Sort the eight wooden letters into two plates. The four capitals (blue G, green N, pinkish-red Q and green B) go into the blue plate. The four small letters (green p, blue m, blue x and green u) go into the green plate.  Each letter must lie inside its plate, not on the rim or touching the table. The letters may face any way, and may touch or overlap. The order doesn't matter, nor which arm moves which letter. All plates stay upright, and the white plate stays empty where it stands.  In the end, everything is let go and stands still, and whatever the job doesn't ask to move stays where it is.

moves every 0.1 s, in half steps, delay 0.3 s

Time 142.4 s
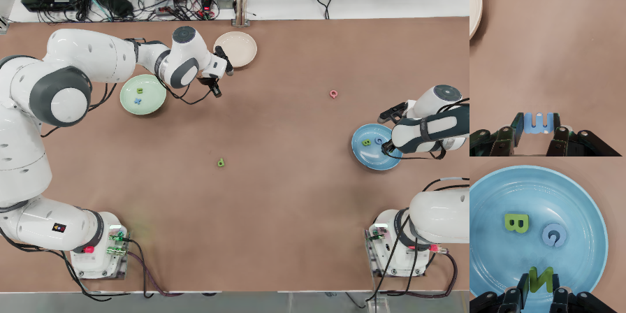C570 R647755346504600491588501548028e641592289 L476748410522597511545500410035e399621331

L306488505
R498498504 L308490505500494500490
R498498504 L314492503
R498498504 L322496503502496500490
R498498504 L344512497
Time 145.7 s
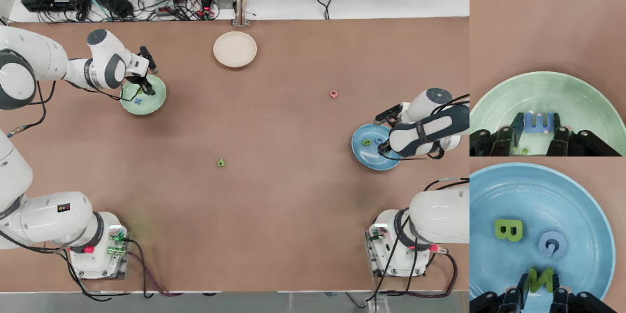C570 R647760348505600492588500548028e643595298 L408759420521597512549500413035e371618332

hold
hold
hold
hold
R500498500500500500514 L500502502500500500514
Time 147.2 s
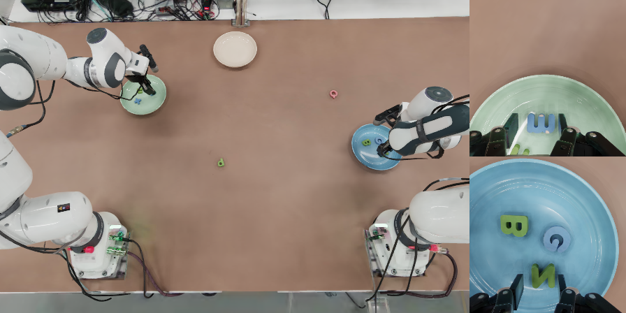C570 R646757347505599489588500547041e641594295 L409757421521597513550501414048e372616330

R397488661506508508510 L621470331492442510494
R395510665502510508510 L613480337492434512494
R393526669500512510500 L605482345492428512500
R395534673500512510500 L601482353492424510500
R395536675500512510500 L601482359490420510500
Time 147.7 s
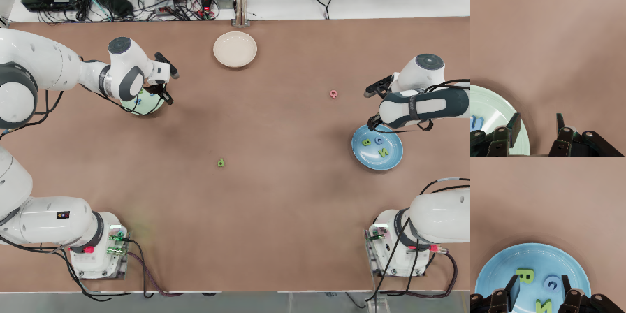C570 R633743370506600496588496547051e638593292 L432749399515598513571498429042e383606318

R399540669500512508500 L599482359488420508500
R403542663500512508500 L597482361486420508500
R419562640500510506500 L599482361486424506500
R435580618500508506500 L599482363486424504500
R462596578498506504500 L599488367488430502500
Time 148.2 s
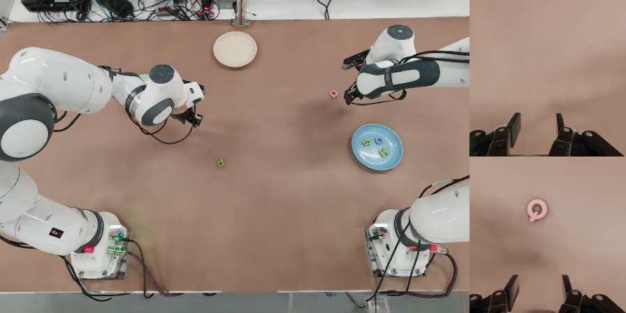C570 R616744399503600500591498542051e635601312 L456749371504599510596498473042e397602307

R482602550 L603492369486434500500
R496588532 L593512385488448500500
R502572524 L581534402488460500500
R504546522 L554558438488474500500
R504528520 L532578468490484500500
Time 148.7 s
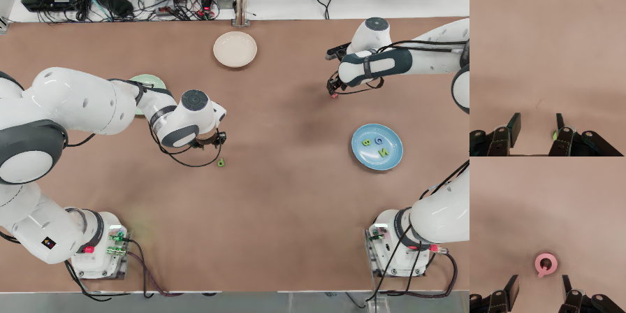C570 R605755413499600499592501539051e632612327 L476749346500600505598499517042e406602301

R504518520 L518574492492492498500
R504516518 L510564504494494498500
R504518518 L510538506
R506518516 L510516504
R504518514 L512502502
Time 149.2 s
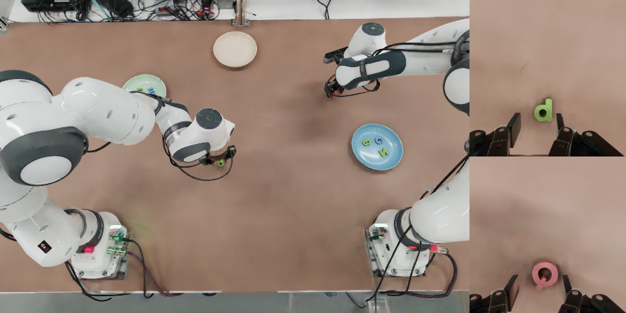C570 R605760414499600498592502538051e632616331 L483759336499600501595500530042e413606302

R502516512 L510496500
R500512508 L508496500
R500506504 L506496498
L506496498
R502496498 L504498498
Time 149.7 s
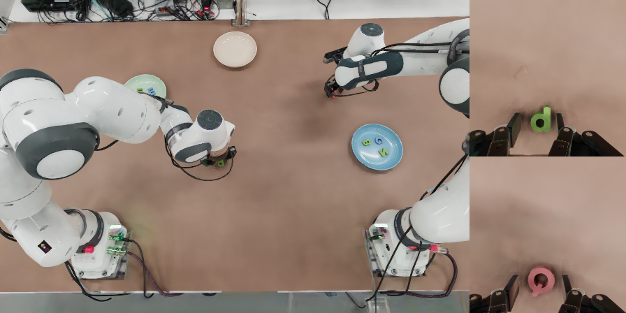C570 R606761415500600499592501538051e631617332 L484763337500600500595500531042e415609305

R502494498
R502494496
R502494496 L496500498
R502496496
R502496496
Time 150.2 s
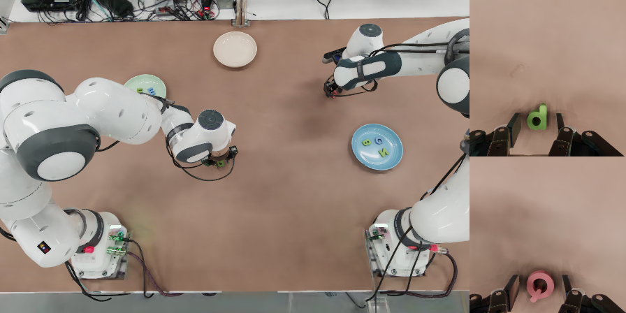C570 R606763416500600499592500538051e631618333 L485762337500600500595500532042e416609305

R502496496
R502496496
R502496496
R502496496
R502496496500500500460 L500500500500500500460
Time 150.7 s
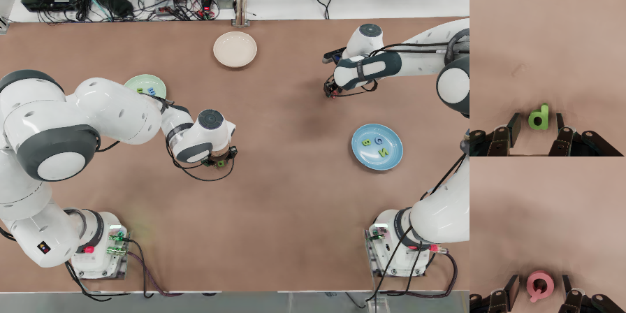C570 R606763416500600499592500538051e631618333 L485762336500600500595500532042e416609305

R502496496500500500460 L502502500500500500460
R502498496500500500460 L502502500500500500460
R502498496500500500462 L500502500500500500475
R502500494500500500468 L500502500500500500477
R502500494500500500468 L500502500500500500477
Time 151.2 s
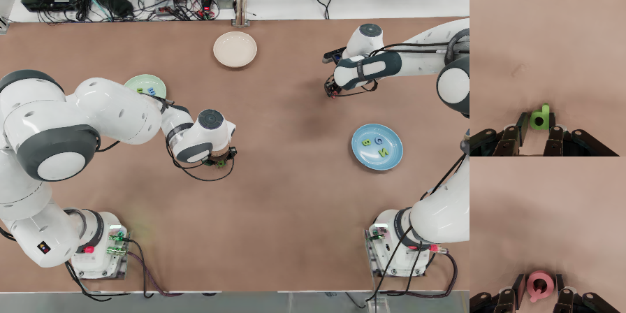C570 R606762417500600500592500538035e631618333 L485762337500600500595500531024e416609305

R502490496500500500468 L500492500500500500477
R500480498 L500482500
R500458500 L500460500
R500440498 L498438498
R500436496 L498428498
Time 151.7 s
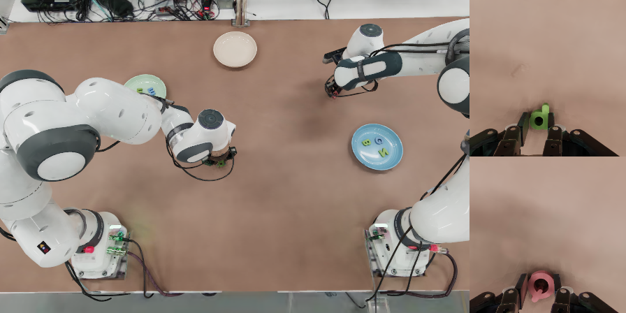C570 R606762416500600500592500538032e631617332 L485762337500600500595500531023e416608304

R498438494 L496424494
R496458492 L494442494
R494480490 L490462492
R492496490 L488480492
R492504492 L486492492
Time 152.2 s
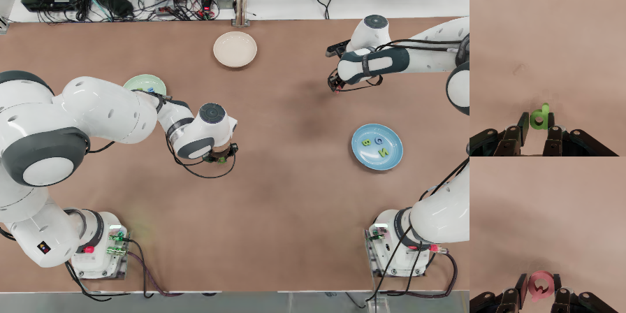C570 R607752417501600501592499538032e631613328 L486755337499600500595501531023e413605302

R490504496 L486494490
R490502498 L486494490
R490502500 L488492492
R490502500 L490492496
R492502502 L494492500
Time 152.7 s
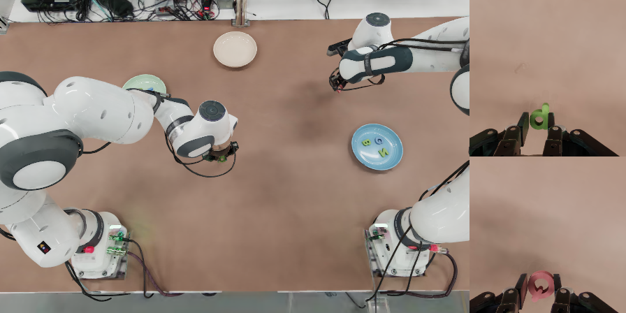C570 R607751416501600501592498538032e632611326 L486752337499600500595501531023e411604300

R494502502 L498494500
R494502504 L502496500
R496502504 L504500500
R496502506 L506502502
R498502506 L504504502
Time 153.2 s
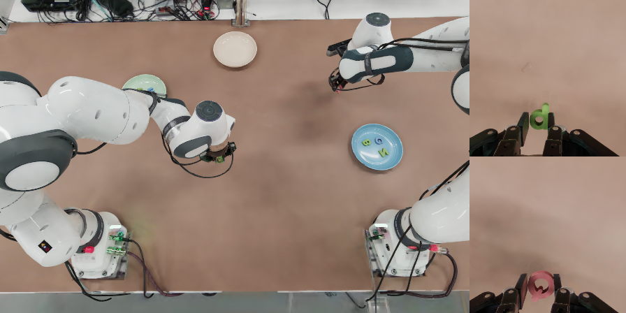C570 R606751415501600500592500538032e632611326 L484751336499600499595501531023e410603299

R498502506 L504504502
R498502504 L502504502
R500504504 L502504500
R500504502 L502504500
R500506502 L502504500
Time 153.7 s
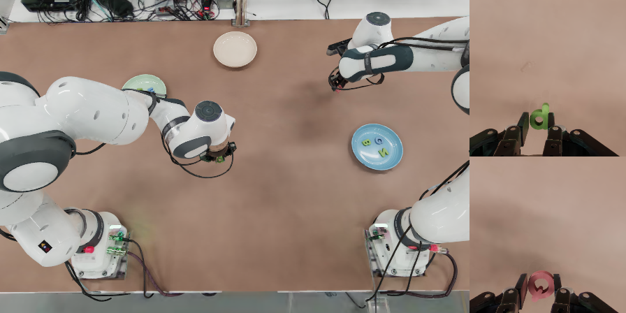C570 R606750416500600500593500537032e632611326 L484750336500600500595500531023e409602299

R500504502 L502504500
L502504500
L502504500
L502504500
L502504500
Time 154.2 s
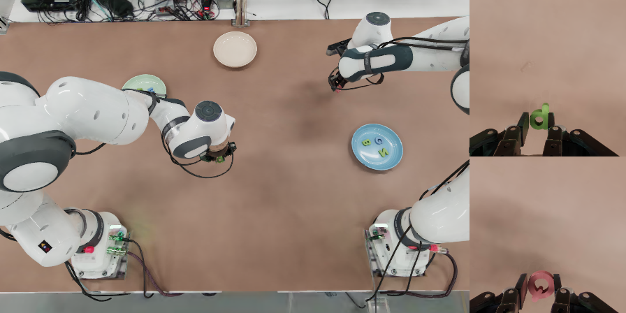C570 R606751416500600500592500538032e632612327 L484750336500600500595500531023e409602299

L502504500
R506492484500512498490 L490496512
R514486466498524498490 L476488526500498500490
R530474424498538498490 L442476556500496500490
R549464384496550496490 L410466583502494500490
R565460340496560496490 L377464607502492502490
R573458314498566496490 L355464617502492502490
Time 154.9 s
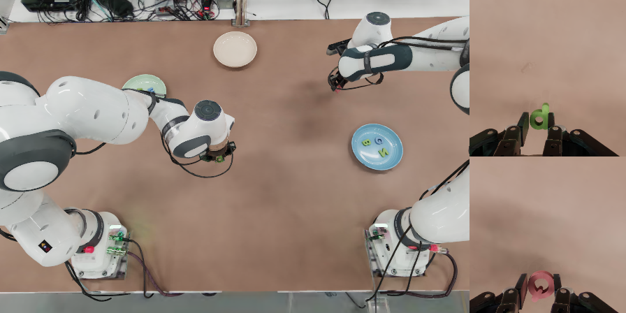C570 R606751415499600499594501534032e632611326 L483751337500600499595500532023e409602300

R577464300500572496490 L345468615502492502490
R579472294500574496490 L345474611500492502490
R579478294500574496490 L349480607500492504490
R577482296500574496490 L355482605500492504490
R573486306502572498490 L359484605500492502490
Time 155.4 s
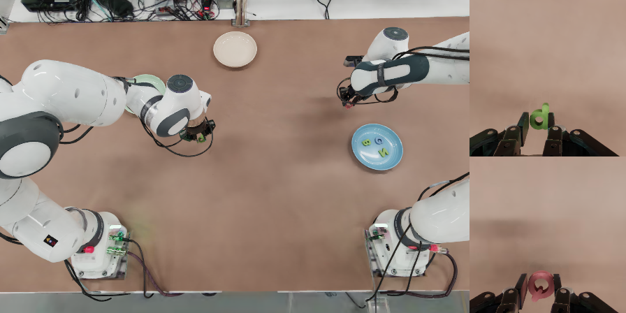C570 R615749392498600493600502499032e634602313 L463749359501600500593499536023e401601303

R571488316502568498490 L363484607498492502490
R563502340504562498490 L365486613498492502490
R555514360504556498490 L369490619498494502490
R537532404506542498490 L375498619498494502490
R522548440504528498490 L381510617496494502490
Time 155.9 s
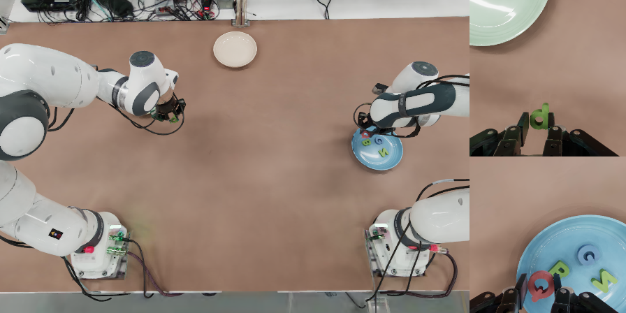C570 R628750360496599490591499458032e637594295 L435748380500600501591499542023e393601307

R512544470504518498490 L399528605496496500490
R506542486502510498490 L413544593494496500490
R502532490 L448560564
R500522492 L474572540
R498510496 L496564522
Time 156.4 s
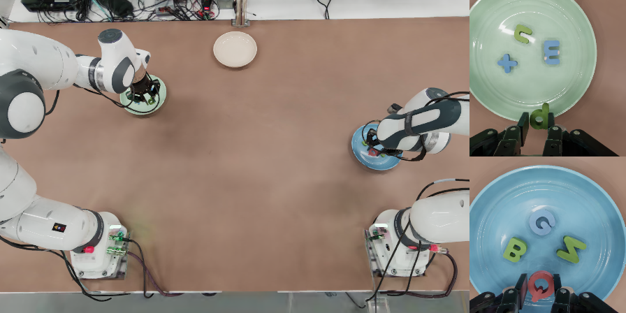C570 R633755346494600492581500441032e638592290 L413747398500600502589499546023e388603314

R496504500 L504550516
L504528514
L504508514
L506496514
R500502496 L504494512
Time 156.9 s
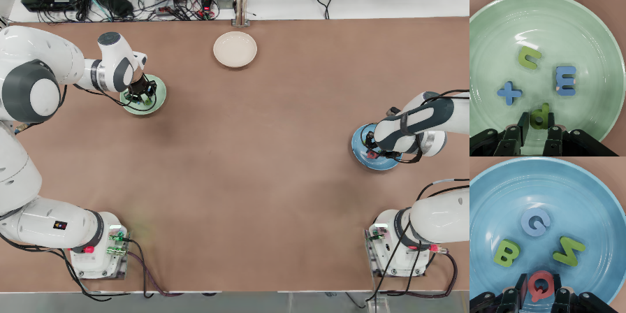C570 R634759345494599492579499439032e637594296 L405759405500600499588500547023e387611324

R502502494 L504494510
R504502494 L504496508
R504500494 L504496508
R504500494 L504498504
R502498496
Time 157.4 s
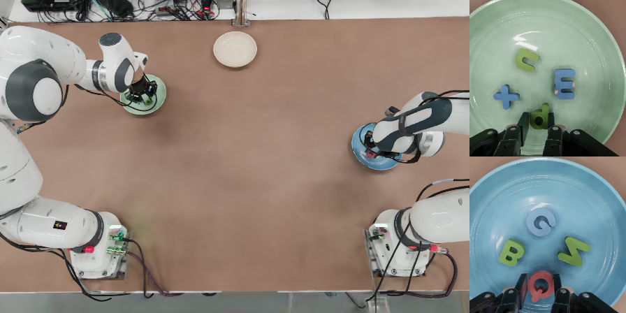C570 R633759345495600493580500440032e637594296 L406760406500600500588500547023e388612326

hold
hold
hold
hold
hold
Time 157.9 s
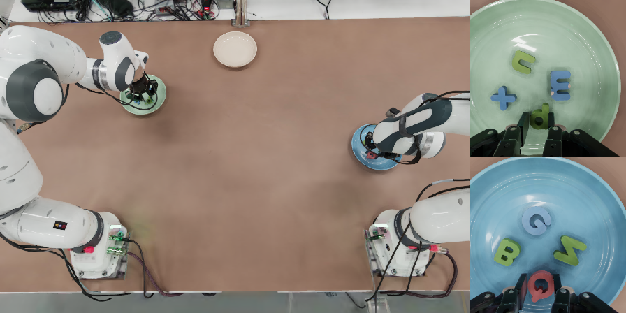C570 R634760344495600492579499439032e637594296 L406760407500600500589500546023e388612326

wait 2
R500496502502500500514 L498498500502500500514
R500496502502500500513 L498498500502500500513
R500496500500500500513 L498498500502500500513
R500496500500500500510 L498498500502500500507
R500480498 L498482500
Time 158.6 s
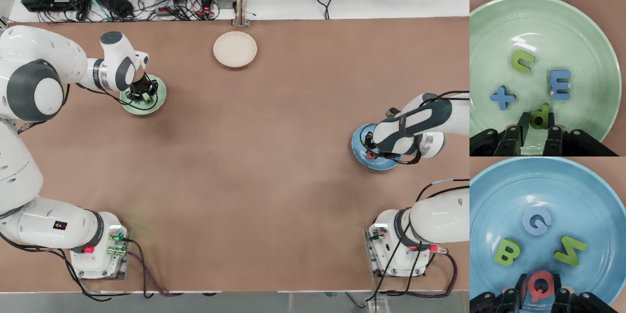C570 R634760345495600493579500439033e637594296 L406760406500600499589500546025e388613326

R500464498 L498466500
R500422498 L498422500
R500384496 L498382498
R502364498502502500540 L498360492500500502540
R506358498504502498540 L496352488500500502540
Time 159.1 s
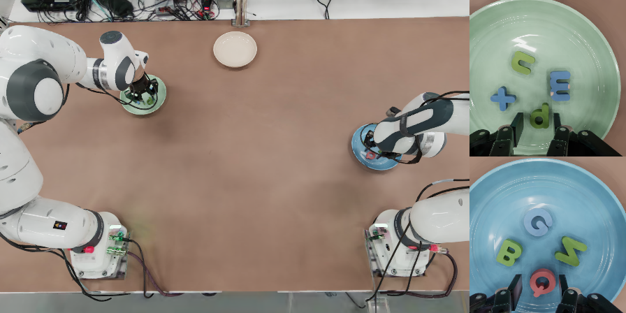C570 R634758345495600493580500440045e637593292 L406759407500600500589500547036e388612325

R514384494504504498539 L496380486500500502540
R518414490504504496529 L494414484500500502535
R522454490502504494517 L492454484498500502522
R522480492500504492505 L492482484498500504509
R522494494498504492500 L492496484
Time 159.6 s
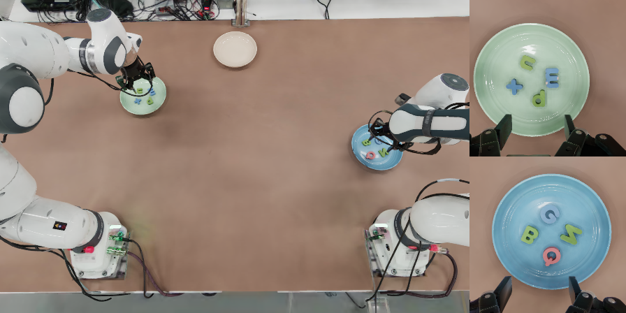C570 R631738346492599492580502440073e640591267 L407738409501600500589499546068e386604315

R522500496498502492500 L492498486
R520498500498502492500 L492498488
R520498500498502492500 L490498488
R516496502498504494500 L490498490
R510496502 L492496492
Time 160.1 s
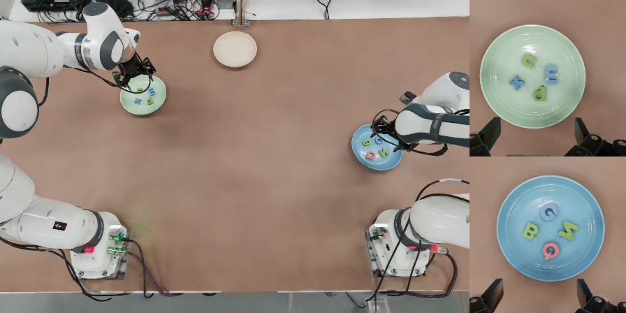C570 R631734345492599494580503440084e640592258 L407734408501600500589499546084e385602312

R504496504 L492494494
R500496504 L494492496
R498496506 L496492496
R498496504 L496494498
R498498504
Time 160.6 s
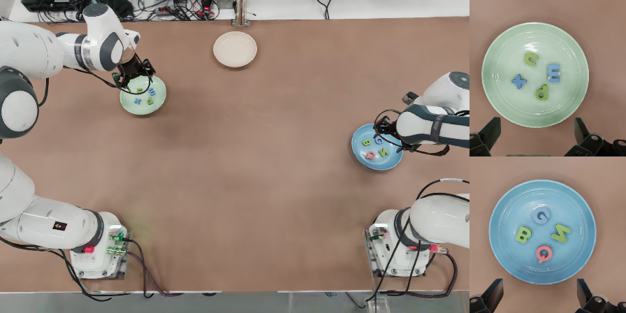C570 R634734344495600493579500439084e640592258 L407735407501600499589500546084e385602312

hold
hold
hold
hold
hold
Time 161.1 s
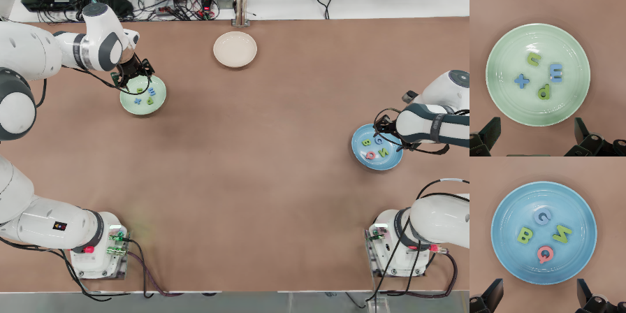C570 R634733345495600493579500439084e640592258 L406733406499600500589501546084e385601311

hold
hold
hold
hold
hold
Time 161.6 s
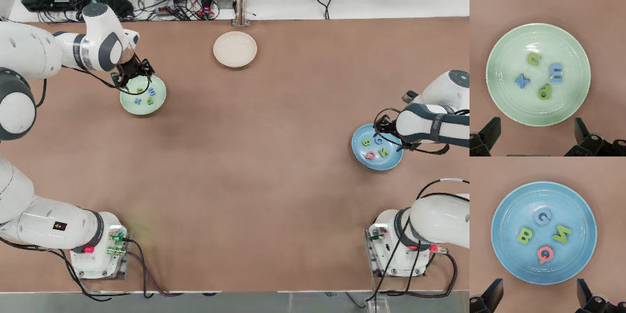C570 R634733345495600493579500439084e640592258 L406733406499600500589501546084e385601311

hold
hold
hold
hold
hold
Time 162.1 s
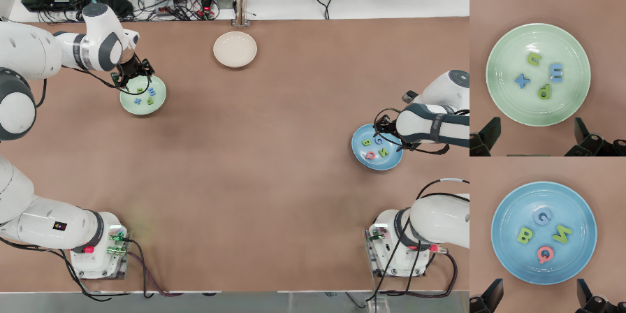C570 R634733345495600493579500439084e640592258 L406733406499600500589501546084e385601311

done
